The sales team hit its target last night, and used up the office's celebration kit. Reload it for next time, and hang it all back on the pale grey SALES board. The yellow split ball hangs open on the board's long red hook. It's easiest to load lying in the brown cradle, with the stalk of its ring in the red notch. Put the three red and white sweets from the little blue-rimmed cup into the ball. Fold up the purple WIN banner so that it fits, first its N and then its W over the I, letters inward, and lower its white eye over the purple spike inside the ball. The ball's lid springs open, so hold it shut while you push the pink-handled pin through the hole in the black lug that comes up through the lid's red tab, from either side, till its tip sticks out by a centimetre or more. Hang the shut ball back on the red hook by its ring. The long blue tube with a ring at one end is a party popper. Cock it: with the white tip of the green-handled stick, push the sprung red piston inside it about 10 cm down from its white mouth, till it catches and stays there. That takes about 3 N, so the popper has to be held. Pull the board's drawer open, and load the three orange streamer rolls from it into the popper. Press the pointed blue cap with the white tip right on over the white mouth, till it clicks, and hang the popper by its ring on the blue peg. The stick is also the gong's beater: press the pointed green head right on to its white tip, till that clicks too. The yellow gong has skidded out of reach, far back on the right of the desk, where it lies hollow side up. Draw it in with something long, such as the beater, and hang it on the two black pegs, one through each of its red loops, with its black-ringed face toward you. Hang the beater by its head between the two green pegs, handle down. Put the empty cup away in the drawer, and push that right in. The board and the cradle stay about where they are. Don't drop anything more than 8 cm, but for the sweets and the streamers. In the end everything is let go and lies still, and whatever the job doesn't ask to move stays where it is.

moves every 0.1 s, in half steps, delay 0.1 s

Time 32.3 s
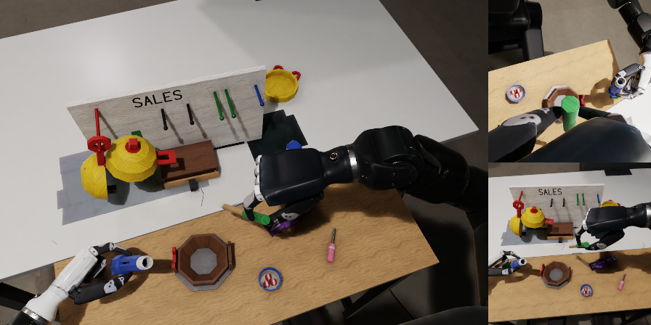C560 R503645304459577451411455506013e599644310 L444688300589539524488470595027e424692211

R461450451486488515491
R464452449484488514491
R465456454486488515491
R475470471491492510491
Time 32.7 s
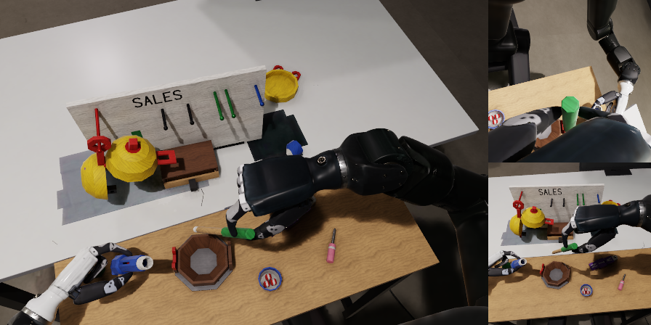C560 R496637294456567440415448505013e592645311 L444688300589539524488470595027e424692211

R479474476492494506491
R479472476492496508491
R479472476494494509491
R485478478494494507491
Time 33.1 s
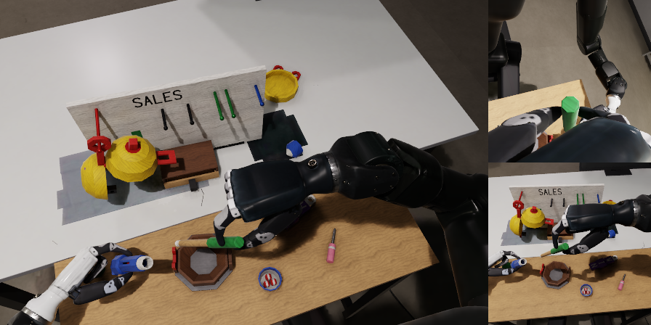C560 R492632290455561434417444505013e587646312 L444688300589539524488470595027e424692211

R486482482495496505491
R487484486497498505491
R489484487497496505491
R491484487497496503491
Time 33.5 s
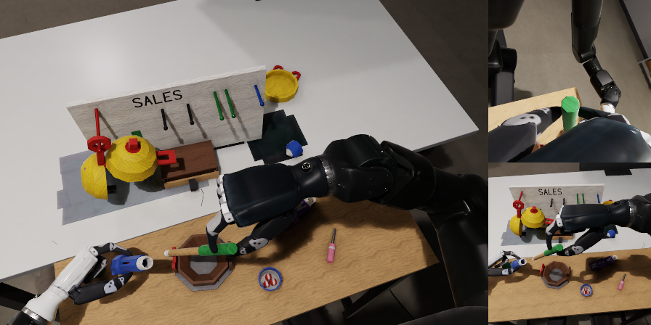C560 R490630287456557431419442504013e584646312 L444688300589539524488470595027e424692211

R491484487497498503491
R490486489497498503491
R494490492
R495492497
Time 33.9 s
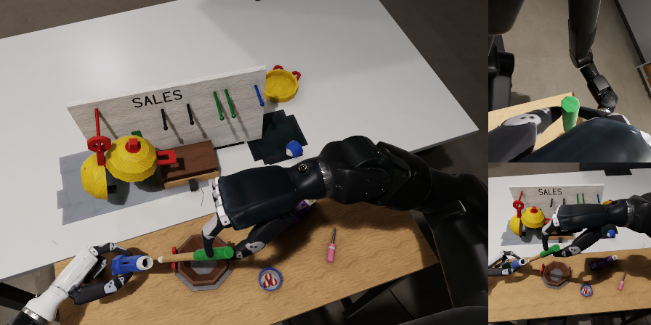C560 R489628285456555429419441504013e583646312 L444688300589539524488470595027e424692211

R496492499
R499494498
R499494498
R498494499
R498496499
hold
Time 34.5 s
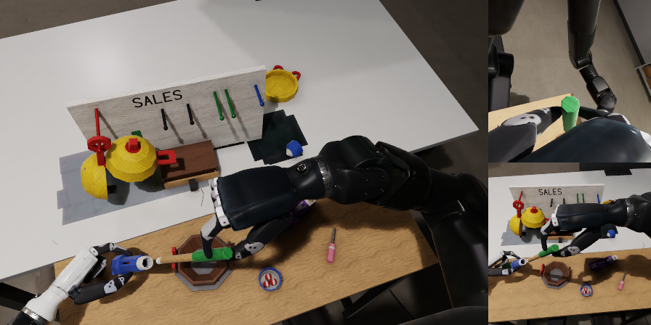C560 R489628285456555429419441504013e582646312 L444688300589539524488470595027e424692211

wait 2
L506502502
L512502503499500498490
L516504502499500496490
L516496500
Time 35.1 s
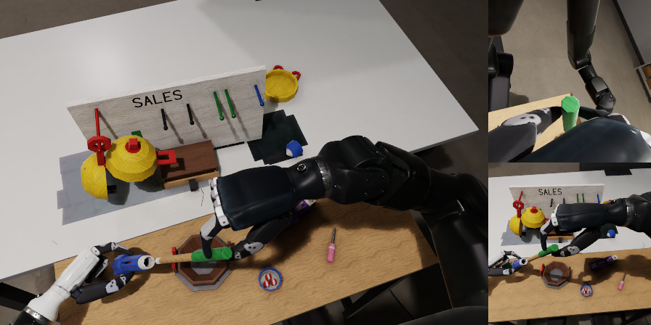C560 R489627285456555429420441504013e582646312 L446688300590538523488470595027e424692211

L515490500
L508492500
hold
hold
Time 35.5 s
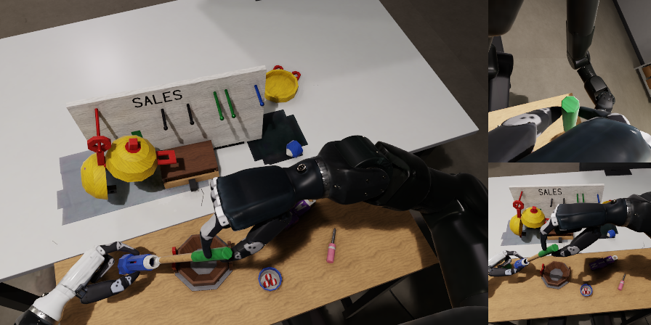C560 R489627285456555429420441504013e582646312 L448686300590537523488470595027e425693211

hold
L502496501
L506492500
L507492498
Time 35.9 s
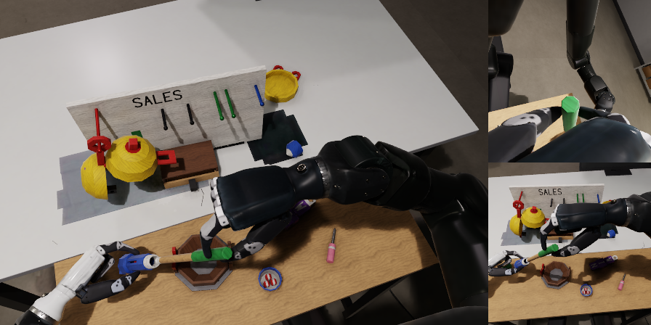C560 R489627285456555429420441504013e582646312 L449686300590537523488470595027e425693211

L507490498
L507490498
L506490500
L507490498
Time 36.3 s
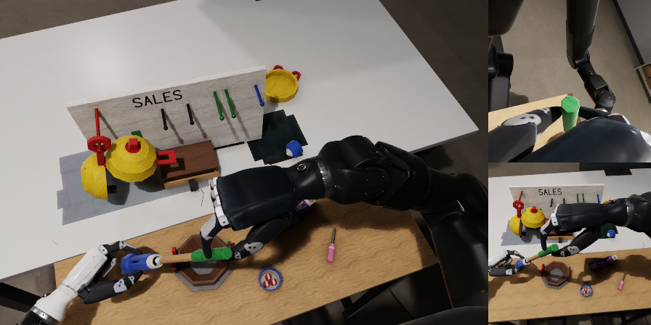C560 R489627285456555429420441504013e582646312 L450684299590537523488471595027e425693211

L507488498
L505490497
L504490499
L507490498
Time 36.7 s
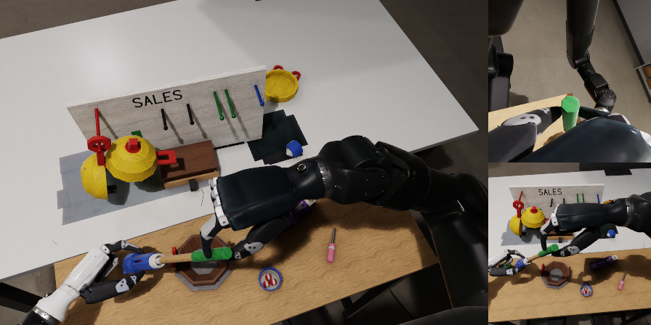C560 R489627285456555429420441504013e582646312 L452682299590537523488471595027e425693210

L505490497
L502494499
hold
hold
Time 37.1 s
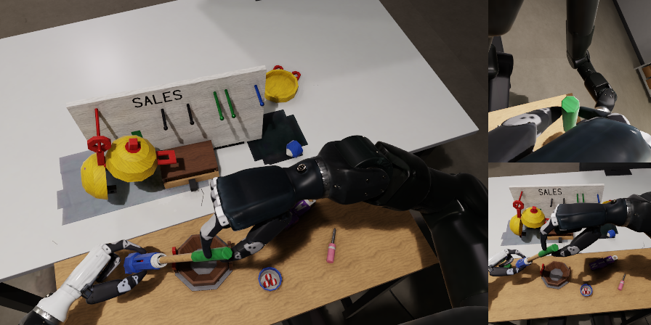C560 R489627285456555429420441504013e582646312 L453681299590537523488471595027e425693210

hold
R496504501
R493508502
R491510502
R491512502
R491514504
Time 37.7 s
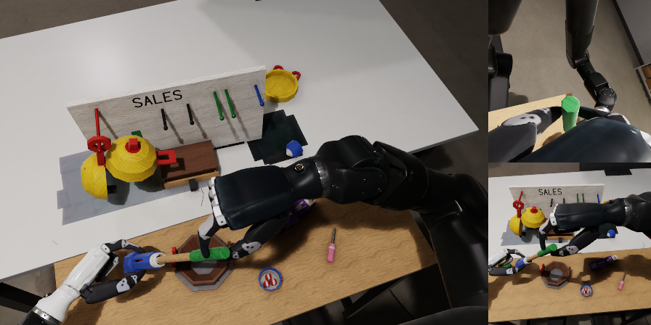C560 R488628285456555429420440504013e581647312 L452680299590537524487470595027e425693210

R491514502
R491514504
R491514504
R491514504
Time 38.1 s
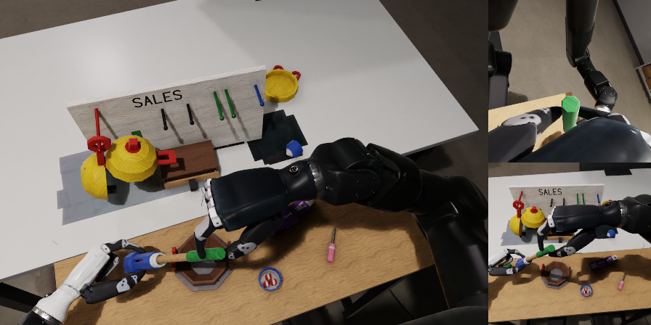C560 R487630285456555429420440504013e580648312 L452680299590537524487470595027e425693210

R491514502
R491516502
R491514502
R491514504
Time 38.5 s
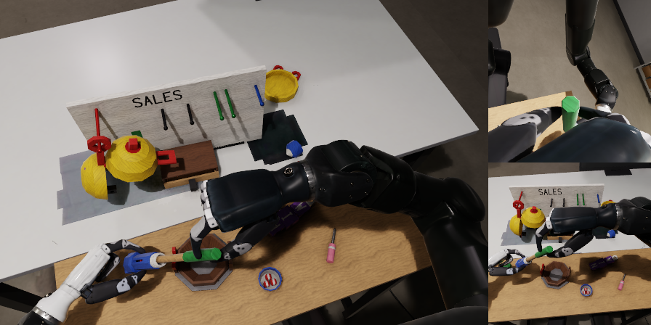C560 R485632286456555429420440504013e579649311 L453680299590537524487470595027e425693210

R491514504
R491514502
R491514502
R491516504
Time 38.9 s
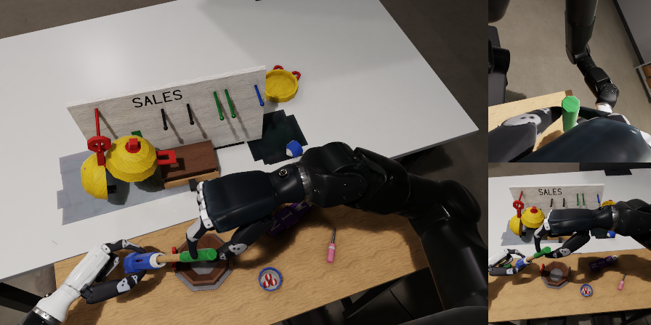C560 R484634286456555429420440504013e578650311 L453680299590537524487470595027e425693210

R491514504
R491514502
R491516502
R491516504
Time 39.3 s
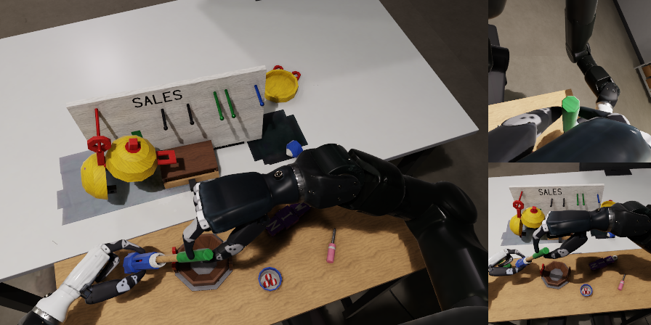C560 R482635286456555429420440504013e577652311 L452681299590537524487470595027e425693210

R491516504
R491518504
R491516504
R490518506
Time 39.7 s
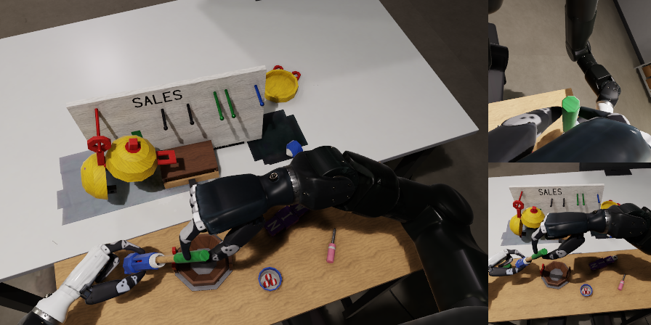C560 R481637287456554429420440504013e576653310 L452681299590537524487471595027e425693210

R490518506
R491516504
R491518504
R488520505
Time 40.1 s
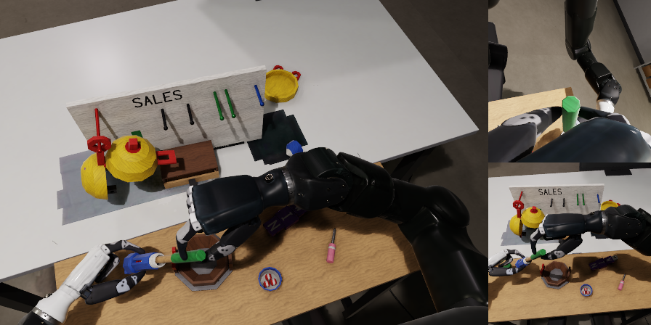C560 R479639287456554429420440504013e575654310 L452681299590537524487471595027e425693210

R491518504
R491518504
R491518504
R490518506
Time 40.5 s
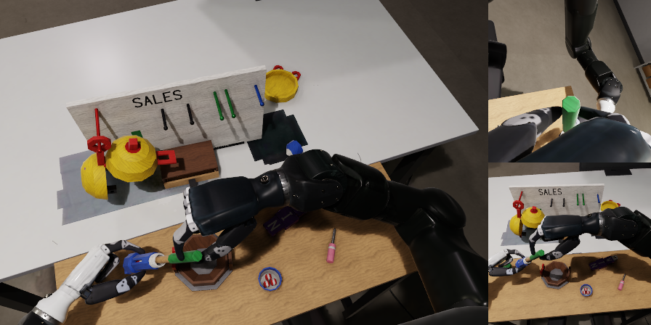C560 R478641288456554429420440504013e574655309 L452681299590537524487471595027e425693210

R490518506
R488520505
R491518504
R491518504
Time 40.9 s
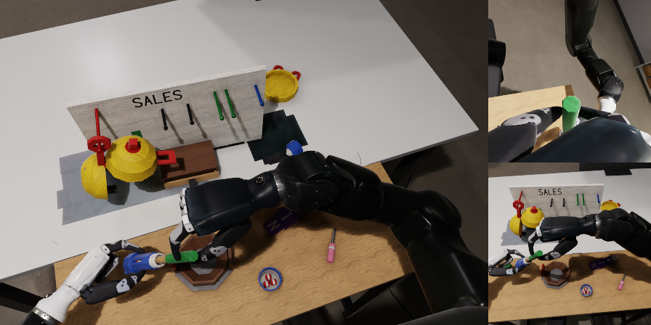C560 R477643288456554429420440504013e573656309 L452681299590537524487471595027e425693210

R490520506
R490520506
R488520505
R488522505
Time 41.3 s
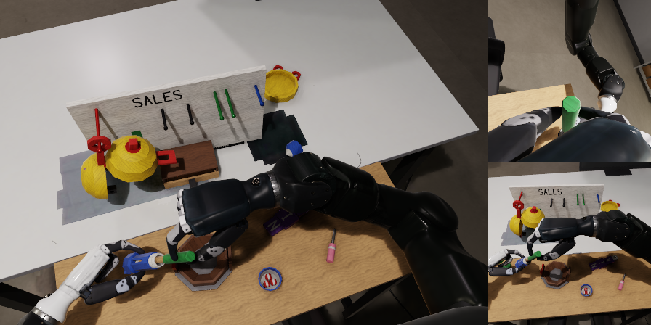C560 R475645289456554429420439504013e572657309 L452681299590537524487471595027e425693210

R491520504
R491520504
R488524505
R500500500500500500491
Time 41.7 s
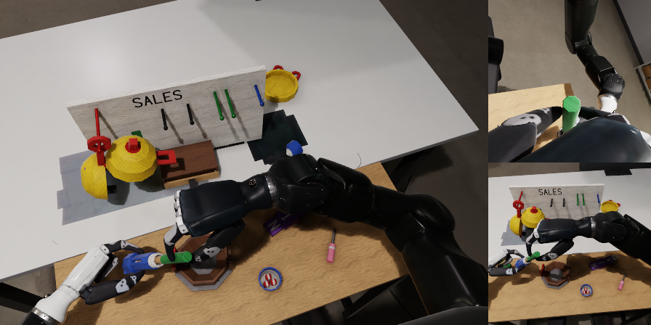C560 R474646289456554428421439503013e571658308 L452681299590537524487471595027e425693210

R500500500 L505496497
L505496497
R499506502
R499508502
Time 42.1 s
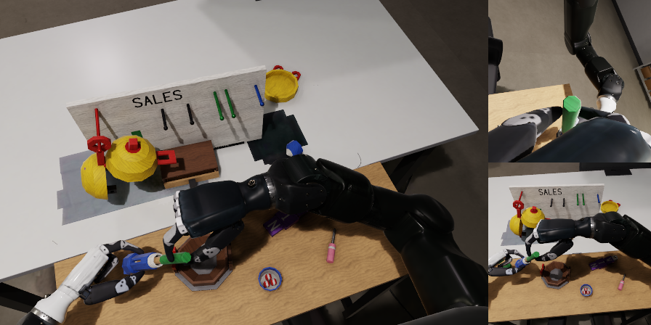C560 R474646289455553428421438503013e571658308 L452681299590537524487471595027e425693210

R511490499
R524472496
R521478497
R510494503 L495504503
R503500503 L493506502
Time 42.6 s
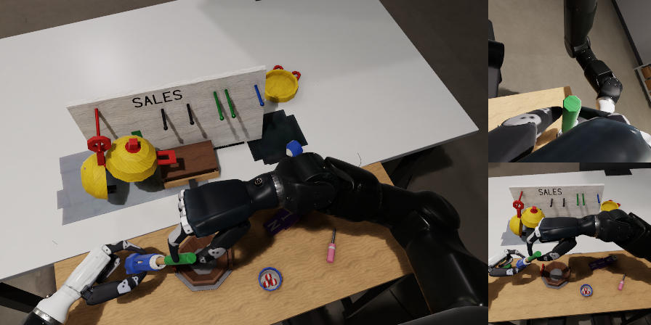C560 R476643288456553428421439504013e573656309 L453680298590537523488470595027e425693210

R503502503 L493506502
R503502503 L495504503
R503502503 L496504501
L498502501
hold
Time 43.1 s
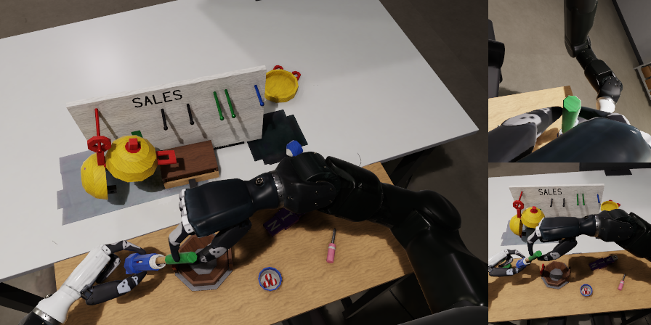C560 R477643288456554428421439504013e574656309 L453680298590537523488470595027e425693210

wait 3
R514478495 L496506501
R530454489 L491512502
R537440487 L491514504
R538440487 L491516504
R538442487 L491516504
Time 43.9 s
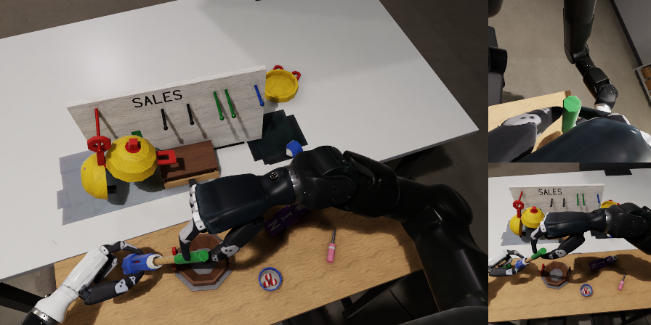C560 R482635286456553428420440505013e577652311 L451683299590537524487471595027e425693210

R538442489 L491516504
R538446497501504498491 L493514504
R538448506499510496491 L492514506
R539456527497520489491 L497508503
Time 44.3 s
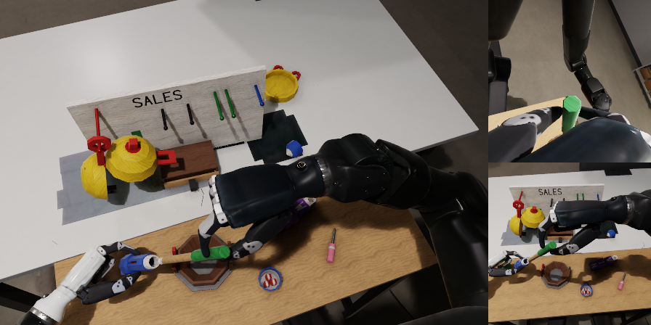C560 R489625284456553428420440506013e581645312 L449686300590537524487471595027e425693210

R539462541494528484491
R539466549494532482491
R538468551496532483491e574402494
R535470555498534485491e592368481
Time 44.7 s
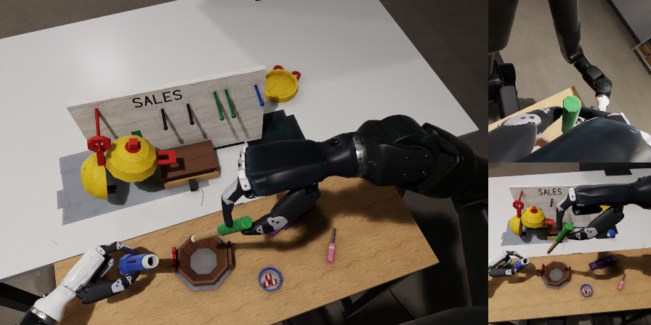C560 R496617292449553433416451525013e591633313 L448687300590537524487471595027e425693211

R536474567502540484491
R537476572506540483491
R535478573506538485491
R531480572507538487491
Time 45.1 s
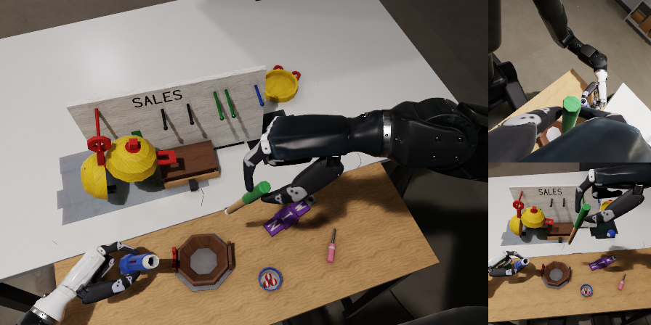C560 R503614303440558444420462546013e605610308 L448687300590537524487471595027e425693211

R530482574509540490491e530394448
R519484546508524494491
R519484544511522497491
R518494556509528496491
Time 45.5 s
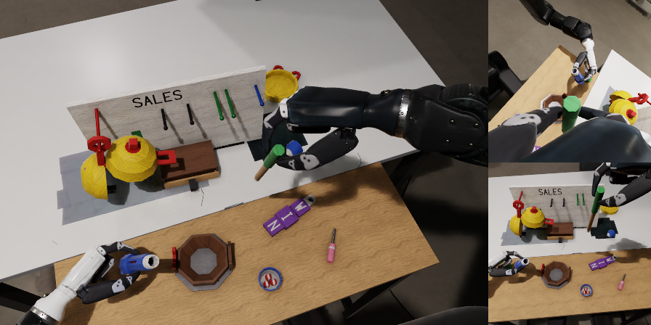C560 R507613315434564460430466562013e611594300 L448687300590537524487471595027e425693211

R517498546505522495491
R517496548509522498491
R517502560510528501491e493456478
R517506552507524498491 Le507504506
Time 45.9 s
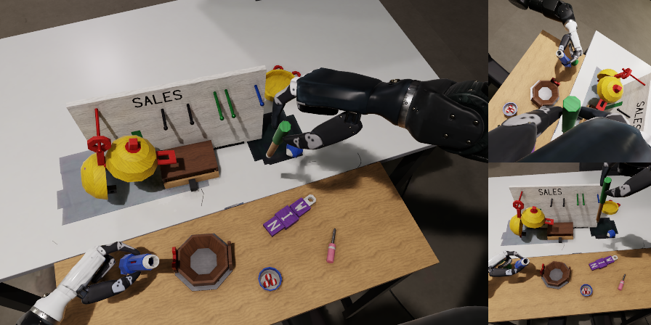C560 R511614326429566475441464572013e611587296 L448687300590537524487471595027e425693211

R514504551508522500491 Le507504506
R513508561511524505491
R514520557508522502491
R513526555506522502491
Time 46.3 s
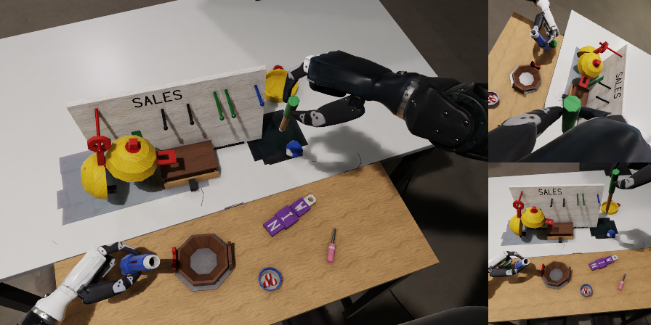C560 R514615337425566491455459579013e610582294 L449687300590537523487471595027e426694211

R511528561507524504491
R510528558507522504491
R510534558507520506491
R513542561506520510491
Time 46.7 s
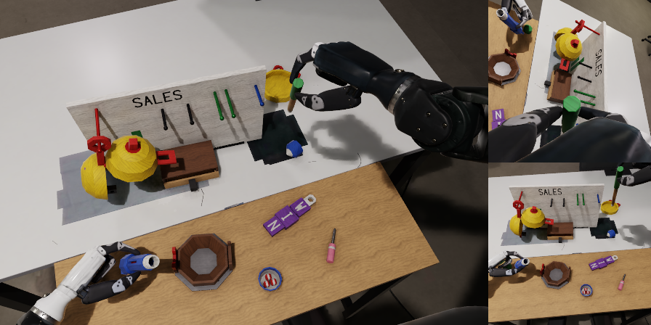C560 R517618349422562508470452582013e607583296 L449687300590537523487471595027e426694211

R514548559503520511491e476518523
R512552559503522511491e469516523
R507548560506520510491
R504546555503518511491
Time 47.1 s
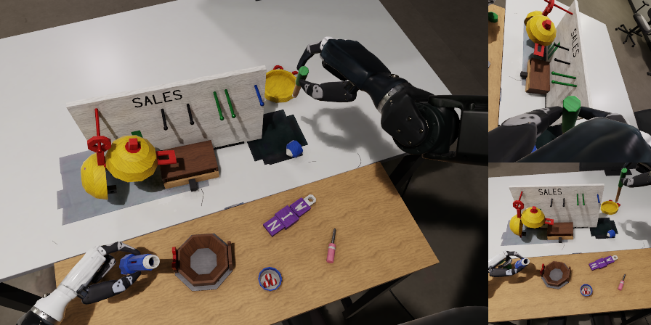C560 R520625362419554523487446583013e603587300 L449687300590537523487471595027e426694211

R508554558500518515491
R506558557502518517491e461540531
R506558555502518515491e458536528
R503560552501518513491
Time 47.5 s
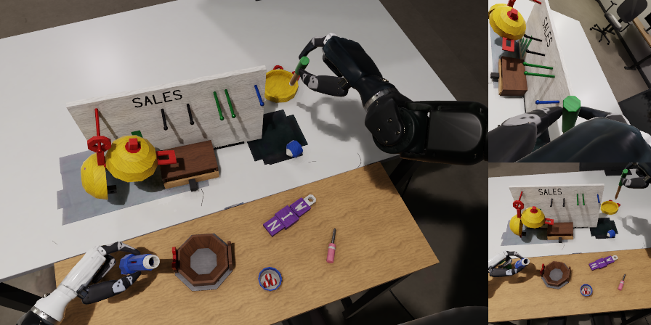C560 R523632374417543536506443582013e598595306 L449687300590537523487471595027e426694211

R500558554500518516491
R501560550498516516491
R500562549498516516491
R501562552499518518491
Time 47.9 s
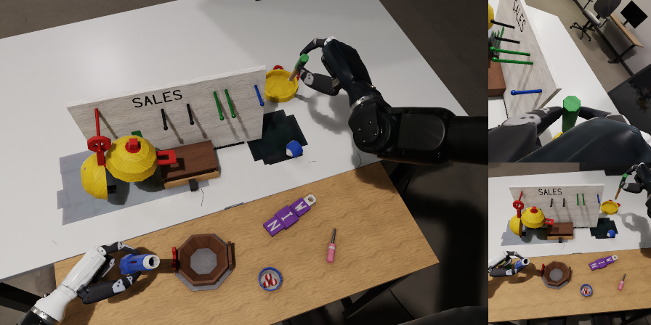C560 R524640385418534547522444580013e592605310 L449687300590537523487471595027e426694211

R498564547499516518491
R496568547495516517491
R494568546495516517491
R491564541495514517491
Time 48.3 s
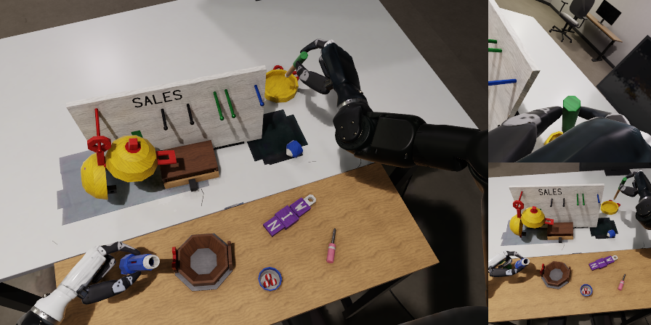C560 R526649396421523557539448576013e586617314 L449687300590537523487471595027e426694211

R488548522495508511491
R489542518496506507491
R491534520497506510491
R491530518497506510491
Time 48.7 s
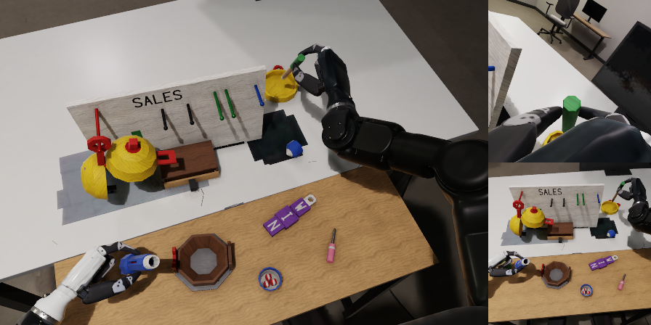C560 R526657402424518562549453573013e580627315 L449687300590537523487471595027e426694211

R489532512496504507491
R491526510498502506491
R489520510499502504491e484532498
R492520508499502504491
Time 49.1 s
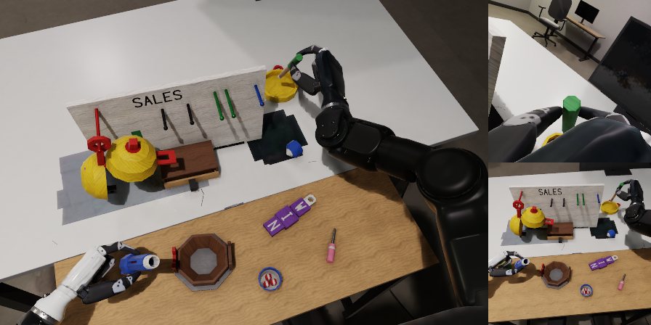C560 R525660406425515565554456572013e575632315 L449687300590537523487471595027e426694211

R494520507498504506491
R494522507
R490516506499502504491
R492512500
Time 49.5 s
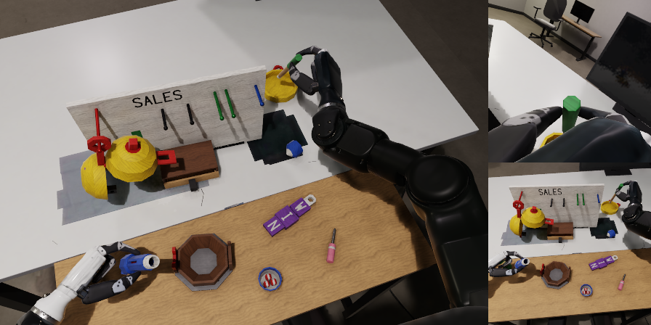C560 R525663408427514567557458571013e573636314 L449687300590537523487471595027e426694211

R490508497
R494504498
R494502498
R495502497
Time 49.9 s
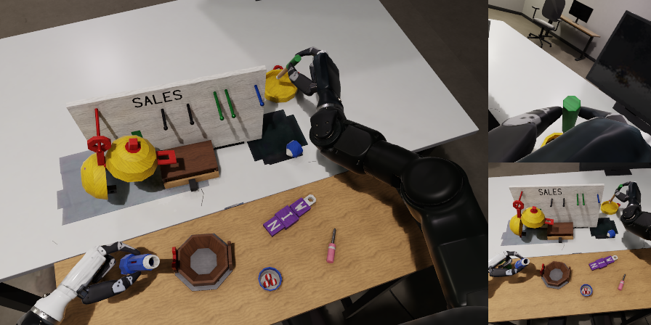C560 R525664408427513567557458571013e571638314 L449687300590537523487471595027e426694211

R495502497
R496502499
hold
hold
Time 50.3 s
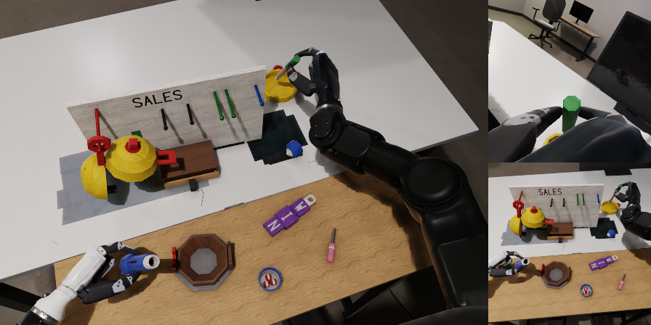C560 R524664408427513567557459571013e571638314 L449687300590537523487471595027e426694211

hold
hold
R502512501
R502526501
R499536498499498498491
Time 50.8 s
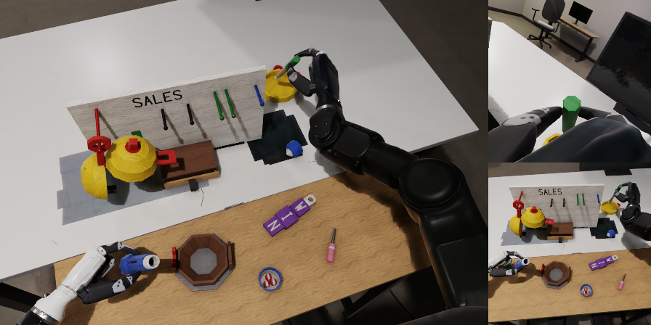C560 R525665408427512567558459570013e571639314 L449687300590537523487471595027e426694211

R497540497
R499538498499500498491
R499538498
R505526489499496498491
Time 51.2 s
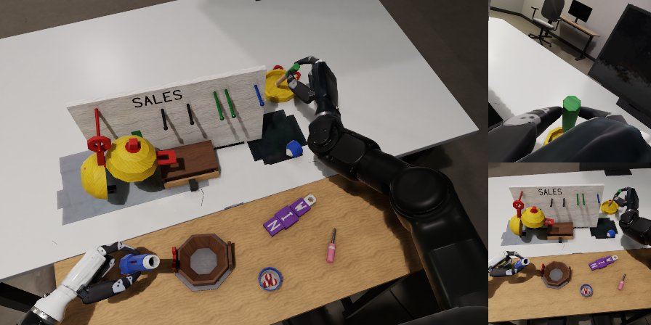C560 R525671408427513567558460571013e569643313 L449687300590537523487471595027e426694211

R516514479499492498491
R532502479501492498491
R547496485501494496491
R548496482503492497491
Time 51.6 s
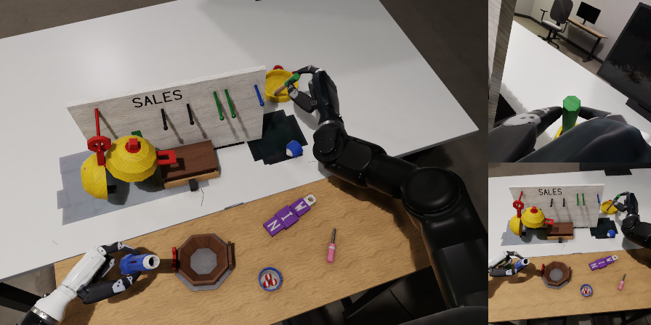C560 R526674404423514563554461575013e575643313 L449687300590537523487471595027e426694211

R547496477502490499491e575494497
R555498473501490498491e583498491
R566504470498492499491
R568506468501492498491
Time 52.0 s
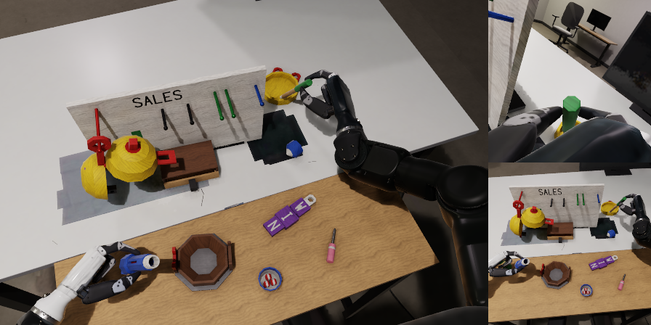C560 R533673398418513556547459578013e588641312 L449687300590537523487471595027e426694211

R565504465501490498491
R563504465501490498491
R565504465501490496491e580506471
R563506465501490496491e579512467
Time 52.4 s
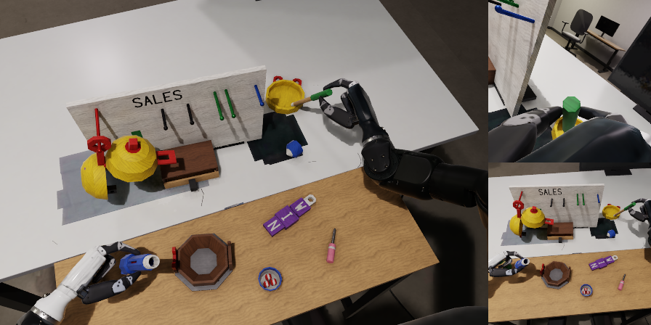C560 R542673391413512549540458582013e602639309 L449687300590537523487471595027e426694211

R567510466498494499491
R565510463499492498491
R560506462501490498491
R559504464501490498491e564508459
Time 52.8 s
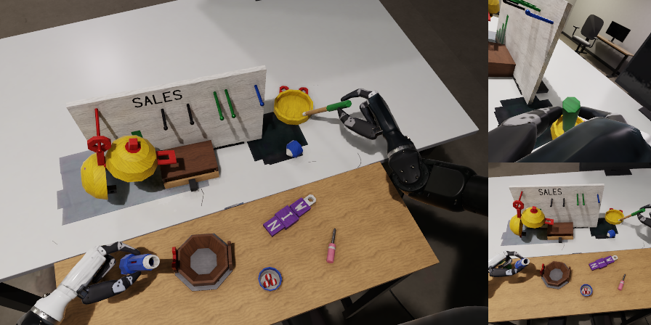C560 R551673384410512542534458584013e614640304 L449687300590537523487471595027e426694211

R559508464499490496491e565514455
R565510463499492498491
R566512461499492498491
R561510462501490498491
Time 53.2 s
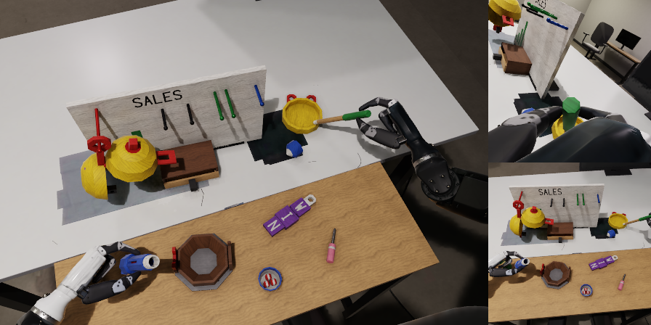C560 R560673377407511534526457586013e625641296 L449687300590537523487471595027e426694211

R558508461501490496491e550512451
R558508461499490496491e550516449
R563510463499492498491
R564514461499492498491
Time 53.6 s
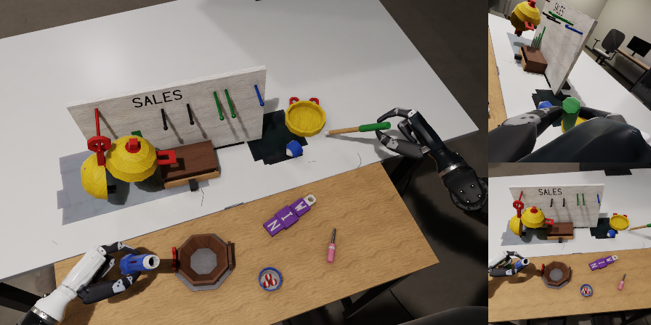C560 R569673369404512525518456588013e633643288 L449687300590537523487471595027e426694211

R561510462501492498491
R562514460499492498491
R564520459496494499491
R561520458496494499491
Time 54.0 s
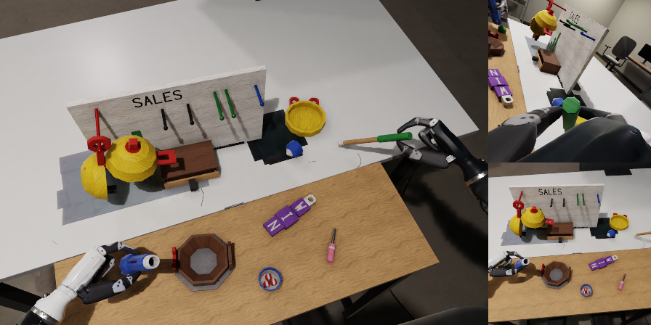C560 R579672362402512517510455589013e640650277 L449687300590537523487471595027e426694211

R556522459498492499491
R530516481e492564459
R507506506497504503491
R495484505
